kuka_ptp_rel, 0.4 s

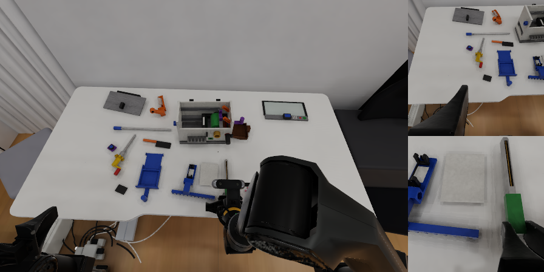R joints 72 135 -39 68 -43 1, 212 -73 35, 63 1 -78, 2 -100 0, 18. L joints -2 -2 -28 1 73 -3, 84 305 340, 76 0 -65, -2 -100 -2, 100. Camera 22 -2 684, 54 2 -84, 3 -100 0

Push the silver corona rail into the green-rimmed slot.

R: PTP_REL {A1 -3.43, A2 0.92, A3 -8.09, A4 3.11, A5 2.15, A6 -10.18}
R: GRIP(0.0)
